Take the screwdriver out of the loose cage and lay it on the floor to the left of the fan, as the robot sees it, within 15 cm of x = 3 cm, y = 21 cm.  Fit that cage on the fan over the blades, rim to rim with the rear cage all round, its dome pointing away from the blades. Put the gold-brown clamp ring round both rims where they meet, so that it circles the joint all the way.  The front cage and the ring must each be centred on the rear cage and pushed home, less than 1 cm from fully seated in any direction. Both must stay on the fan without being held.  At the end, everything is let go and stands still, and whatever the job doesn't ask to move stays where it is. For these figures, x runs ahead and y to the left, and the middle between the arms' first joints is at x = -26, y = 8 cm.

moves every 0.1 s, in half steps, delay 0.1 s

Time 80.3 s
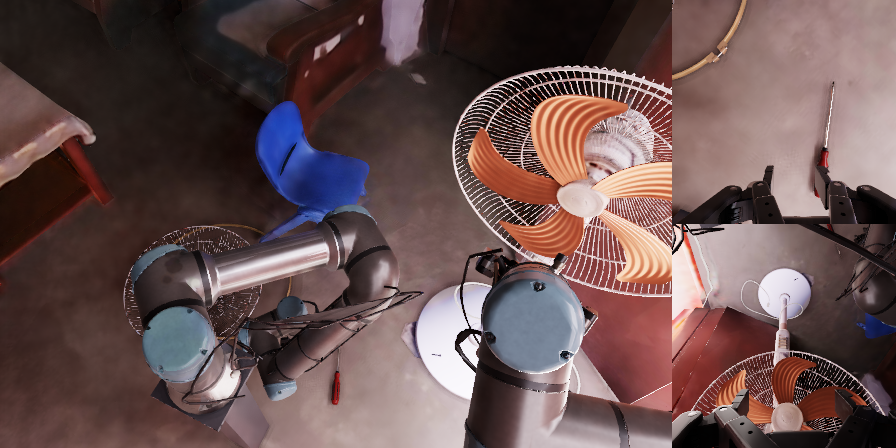C558 R570652325538578550421500561088 L477875374509599497599491505046

L402388576497484488500
L393380585496484486500
L415406566498488490500
L412404567497486488500
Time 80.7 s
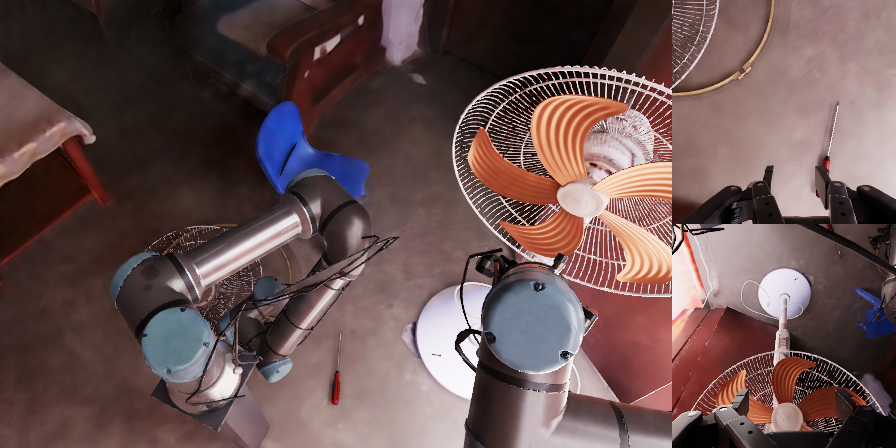C558 R570652325538578550421500561088 L466863383515599496598486511046

L408400569497486488500
L400390575496484486500
L390380584494482487500
L415404564496486491500
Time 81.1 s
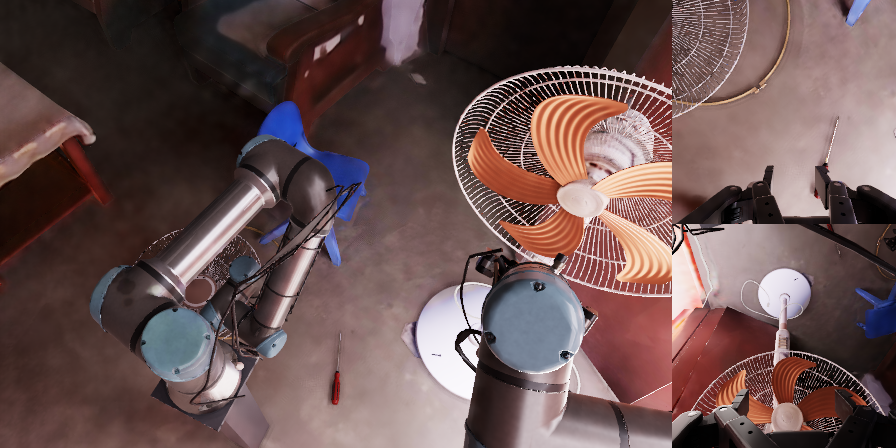C558 R570652325538578550421500561088 L455851392519598496597482517046

L411402566496486491500
L407398567497486488500
L398388576497484488500
L390380584496484486500
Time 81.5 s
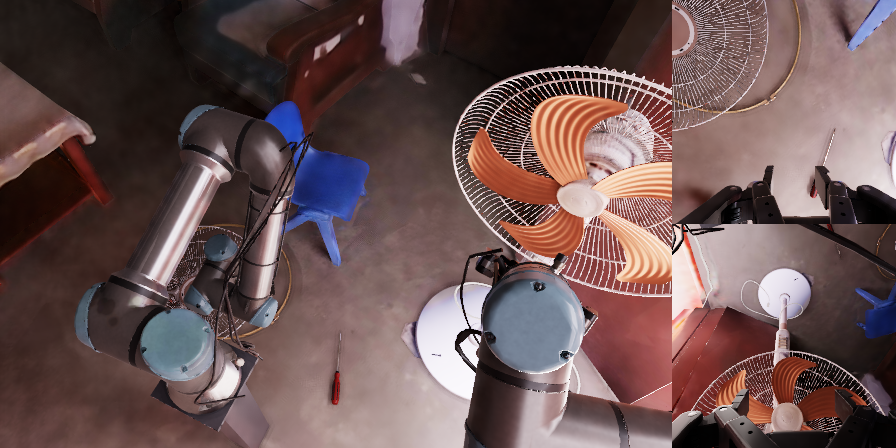C558 R570652325538578550421500561088 L444839400524597495595478524046

L413404565497488488500
L439432545499492492500
L464460527500494496500
L482480514
